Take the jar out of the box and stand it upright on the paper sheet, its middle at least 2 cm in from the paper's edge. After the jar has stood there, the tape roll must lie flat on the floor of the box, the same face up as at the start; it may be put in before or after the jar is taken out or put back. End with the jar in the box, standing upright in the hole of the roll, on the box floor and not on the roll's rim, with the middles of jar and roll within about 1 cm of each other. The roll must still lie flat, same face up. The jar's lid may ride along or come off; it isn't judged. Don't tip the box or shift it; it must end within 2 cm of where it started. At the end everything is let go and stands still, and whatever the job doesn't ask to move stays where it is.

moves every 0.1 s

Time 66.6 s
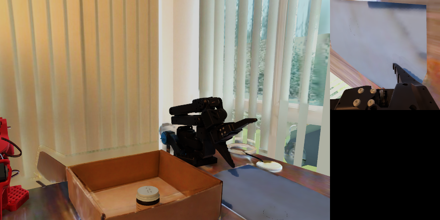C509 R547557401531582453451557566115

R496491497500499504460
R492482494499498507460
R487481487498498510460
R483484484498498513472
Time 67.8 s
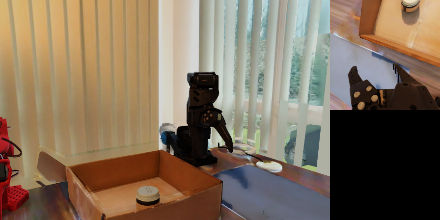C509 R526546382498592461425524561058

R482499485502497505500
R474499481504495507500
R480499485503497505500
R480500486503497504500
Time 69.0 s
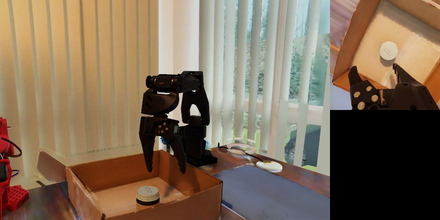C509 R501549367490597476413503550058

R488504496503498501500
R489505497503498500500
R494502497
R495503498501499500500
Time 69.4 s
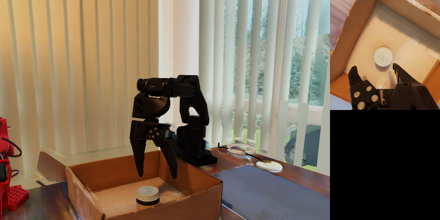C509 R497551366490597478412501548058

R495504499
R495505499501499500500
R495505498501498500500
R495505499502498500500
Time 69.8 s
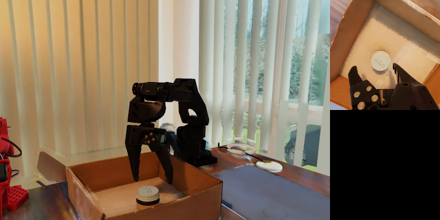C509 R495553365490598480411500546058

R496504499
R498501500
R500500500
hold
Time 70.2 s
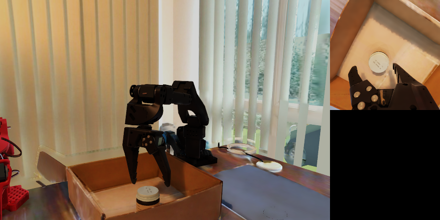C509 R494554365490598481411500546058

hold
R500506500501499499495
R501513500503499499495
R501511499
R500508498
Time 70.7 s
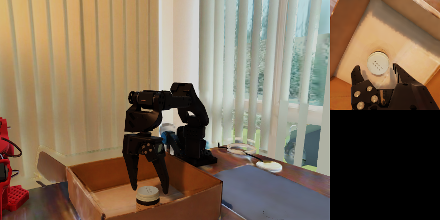C509 R494557365492598484411500545053

R500509499501500500500
R500509499
R500509499501500499500
R500508499
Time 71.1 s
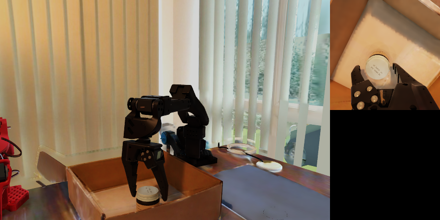C509 R494560365492599485411500545053

R501508499501499499500
R501507499
R501506500
R501502499
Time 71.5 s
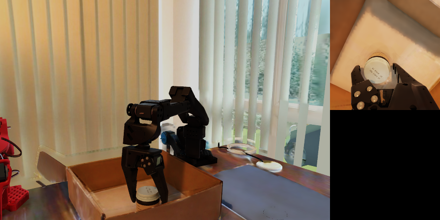C509 R494563365493599486411500545053

R500500499
R501500499
hold
R501500499500500500460
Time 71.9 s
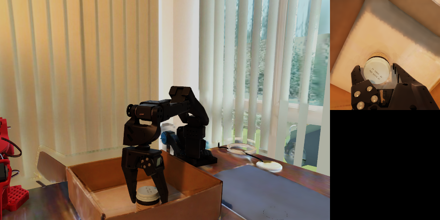C509 R494563365493599487411500545053

R501500498500500500460
R501501500500500500460
R501502501500500500460
R500500500500500500460
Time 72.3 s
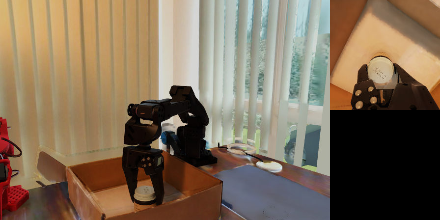C509 R495562364493599485410500544042

hold
hold
hold
R501491500500499500490
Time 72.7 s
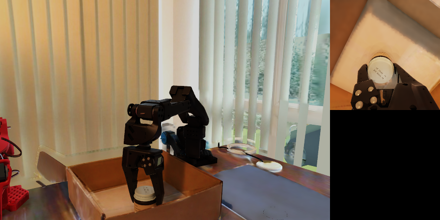C509 R495562365493599486410500544042

R502480500498497501490
R511468500497491502490
R521458500496486503490
R530466502498485502490
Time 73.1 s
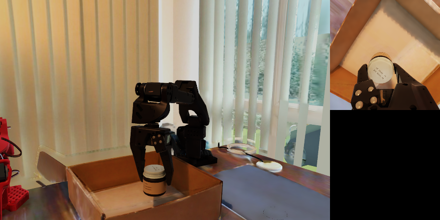C509 R500551366493598484406499534042

R532476503499487501490
R532482505500488500490
R533485505500487500490
R535489507500487500490
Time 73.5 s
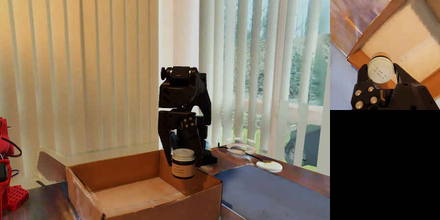C509 R511546368496599485402499519042

R533491507500489499490
R534494506500489499490
R535497506499489499490
R529497505498491499490
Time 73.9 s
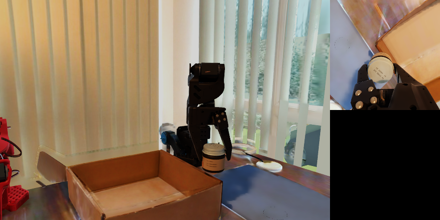C509 R526544371500599488400500500042

R528501504497491499490
R532506505497489499490
R528506505498490499490
R522513503498491499490
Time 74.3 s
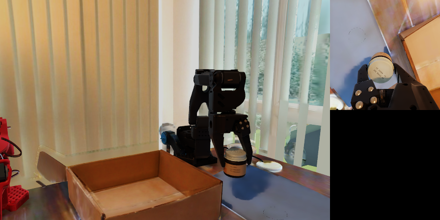C509 R537548374502599488401501487042

R521518501497491499490
R519518502498491499490
R513511501498494500490
R508510500499496500490
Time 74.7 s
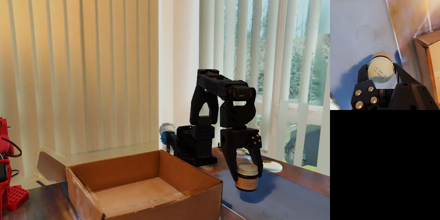C509 R543555375504599488403501477042

R505511499498496500490
R503511499498496500490
R503508499499497500490
R504506499499497500490
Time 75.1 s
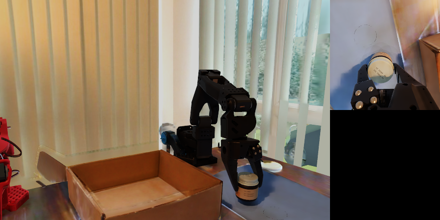C509 R543560375503599489403501476042

R504505499498497500490
R504505499498497500490
R504505499498497500490
R503505499498497500490
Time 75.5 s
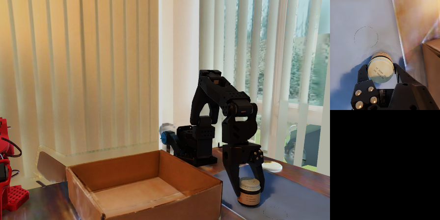C509 R544562374504599487404500474042

R502502499498498500490
R503499498
R503499498
R502499499
R502500499
R503499499
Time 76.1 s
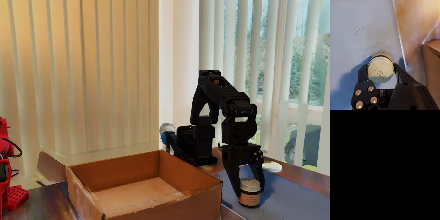C509 R544563374504599486404500473042

R502499499
R502499499
hold
hold
R500500500500499500514
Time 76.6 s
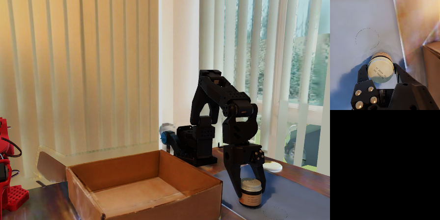C509 R544563374505599485404500472042

R499500500500500500511
R497498499500500500510
R497496499
R497487500501498501500
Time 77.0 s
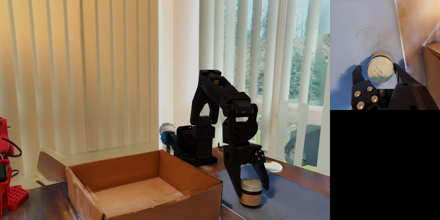C509 R544562374504599486405500470052

R497478500501496501500
R502472502499492501500
R507472507501488501500
R517481515501484501500
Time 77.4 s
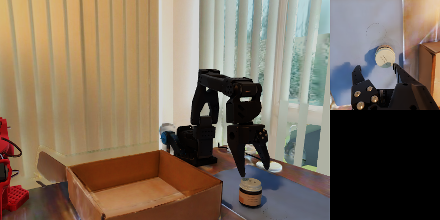C509 R547552376505599487410499456052

R523490521501484501500
R515495516501490500500
R512499518502490501500
R517500525502486501500
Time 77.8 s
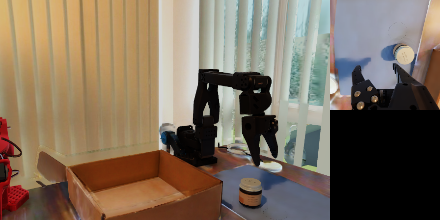C509 R555550384507599488420499440052

R514500520502489501500
R512500520502490501500
R515500526502487501500
R511501520502490501500
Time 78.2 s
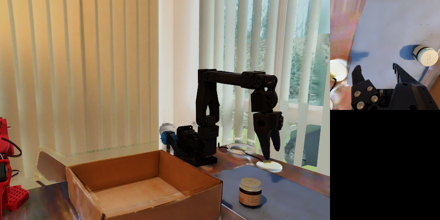C509 R562550393508599491434499425052

R508501521502491502500
R512500528502487501500
R508500520501491501500
R505500520502492502500
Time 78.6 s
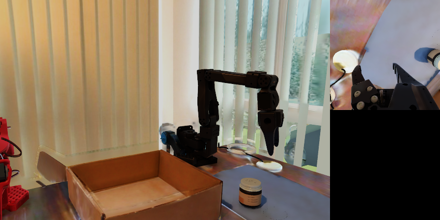C509 R566550402509599494447499415052

R508500528502488502500
R509500532502486502500
R507500531502486502500
R504501532501486502500
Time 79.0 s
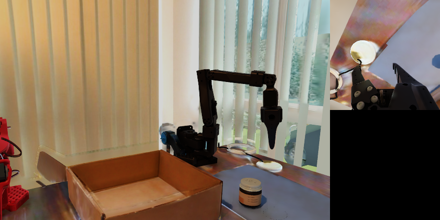C509 R571550415508600497467500406052

R503501532501487502500
R502502531501487503500
R502503530501486503500
R500504530501487503500
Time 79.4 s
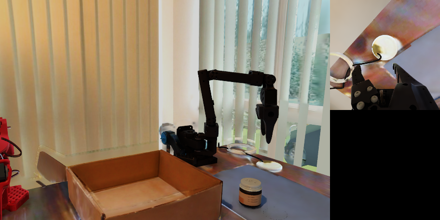C509 R572550429507600500488501401052

R498505530500487503500
R497507530500486503500
R497508531500486502500
R496509528500488502500
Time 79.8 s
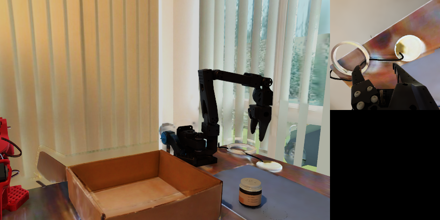C509 R572552440504600501508501400052

R496510522499490502500
R496509517499492502500
R497505510499496502500
R498506506500497501500
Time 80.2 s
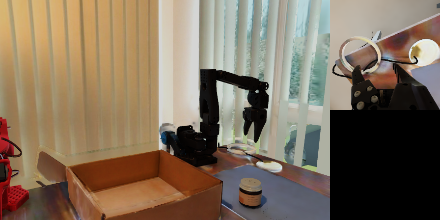C509 R570556448502600501521501402052

R499508505500496500500
R498509505500496501500
R498507504499497502500
R498506504499497501500
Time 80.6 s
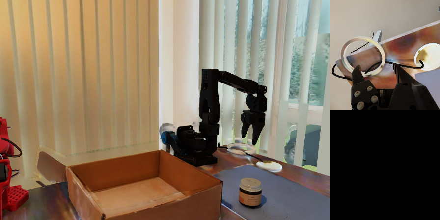C509 R570559451501600501526500404052

R499506504500497501500
R498507503500497501500
R499506502
R498503500
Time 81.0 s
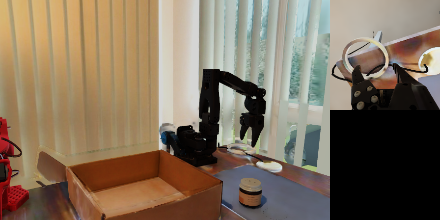C509 R569561452501600501530500405052

R499501500
hold
hold
hold
hold
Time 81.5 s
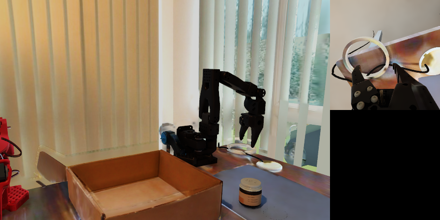C509 R569561453501600501531500405052

R500505498500500501473
R500508498500500501473
R499508498499500501482
R499507499
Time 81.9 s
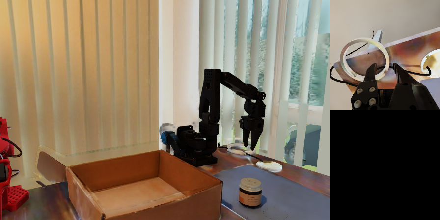C509 R569563453500600500531500405026

R499508498
R499508498
R499506498
R499503498
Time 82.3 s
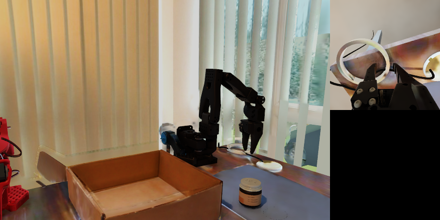C509 R569566453500600500531500405026

R500502498
hold
hold
R500500500500501500473
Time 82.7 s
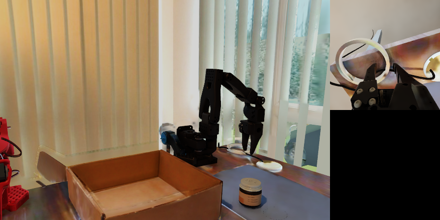C509 R569566452500600500531500405021

R500500500500501500473
R500500500500501500484
R500500500500500500493
R500500500500500500493
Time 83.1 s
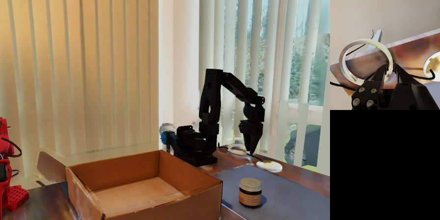C509 R569566452500600500531500405007

R500500500500501500493
R500488499500504500493
R500477497500506500493
R504468487500513499493
R508463478501519499493
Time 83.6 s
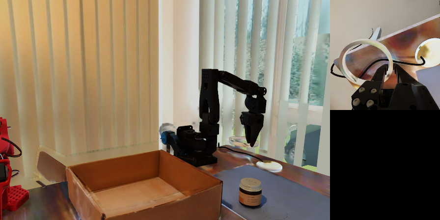C509 R568557449497600499519500402007

R508467471501520499493
R506474467500518499493
R503481466500517499493
R502484467500515499493
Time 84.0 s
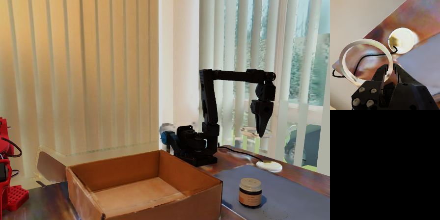C509 R570549437498600500495500400007

R499487467500514499493
R497490466500514498493
R494492467500514497493
R493493468499514496493
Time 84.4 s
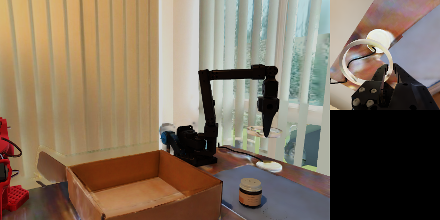C509 R569544422501600500473501404007

R490495469499514497493
R488497469499514499493
R487498469499514500493
R485499470500514500493
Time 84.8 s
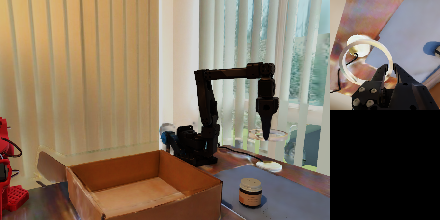C509 R565543409504600498453500411007

R483499471500514500493
R481499472500514500493
R479499473500514500493
R477499473500515500493
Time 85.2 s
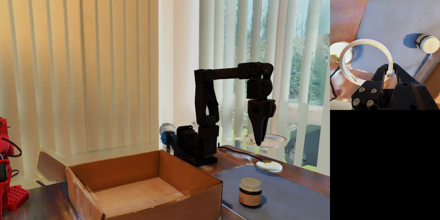C509 R557544397503600497436500423007

R475499474499515500493
R473499476499515500493
R484499486500509500493
R483499487499509500493
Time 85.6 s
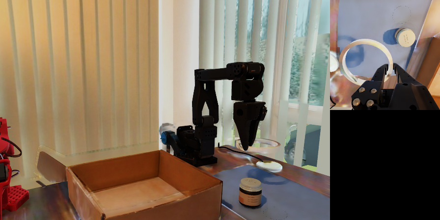C509 R549544389503600496424499435007

R475499483499512500493
R481499487499510500493
R480498488499509500493
R472498485499513500493
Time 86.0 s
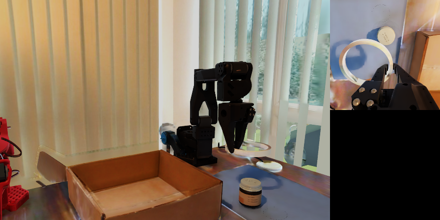C509 R539543383502600494414498448007

R478499489499510500493
R478499492499509500493
R470499490498513500493
R475499492499511500493
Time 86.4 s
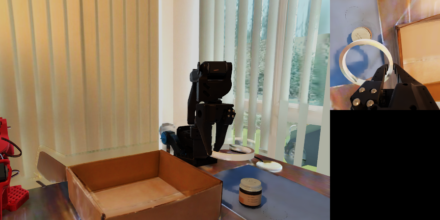C509 R529544379501600492407498463007

R475499494499510500493
R468499494498513501493
R472499495498512500493
R473499497498511501493
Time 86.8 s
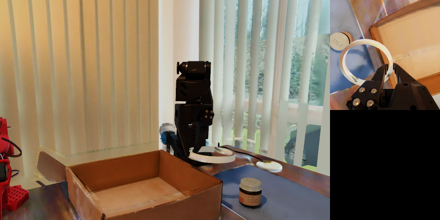C509 R518544376498599490402496479007

R467499498498513501493
R470499499498513501493
R471500500498512501493
R466502503498514501493
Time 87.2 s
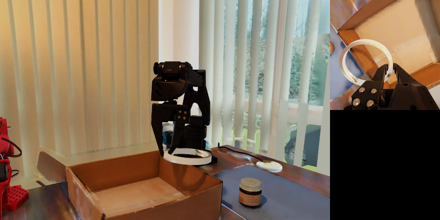C509 R505544376495599489400495498007

R469502504499513501493
R473509504501512499493
R472517505504514497493
R477515505504512498493
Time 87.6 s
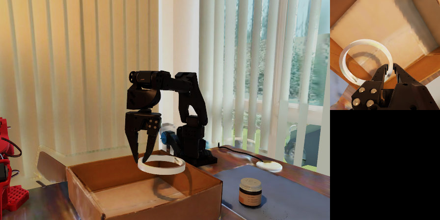C509 R494549378496600493401497515007

R484517505504511497493
R487521504505512496493
R488521504505511496493
R492516502502508498493
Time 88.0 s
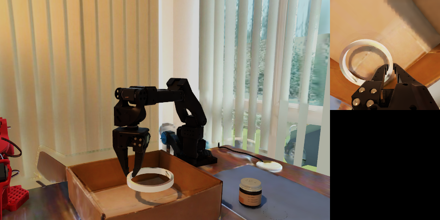C509 R490557379500600500404500527007

R496514502501507499493
R498512501500505500493
R498512502501504499493
R498509502500504500493
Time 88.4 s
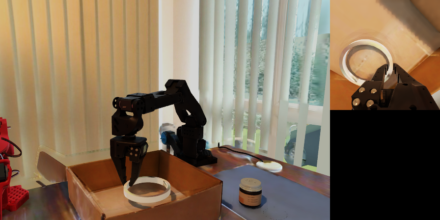C509 R488562379500600500406500534007

R498507501500504500493
R498507501500503500493
R497506501500503500493
R498507502501504500493
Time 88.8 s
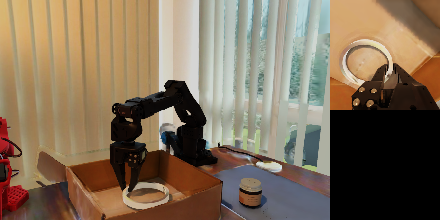C509 R488565379500600499407500536007

R499505501500503500493
R499502501
hold
hold
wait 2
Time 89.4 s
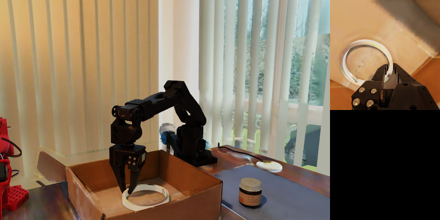C509 R488566379500600500407500537007

hold
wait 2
R499500501500500500540
R499500501500500500540
R498498501500500500540
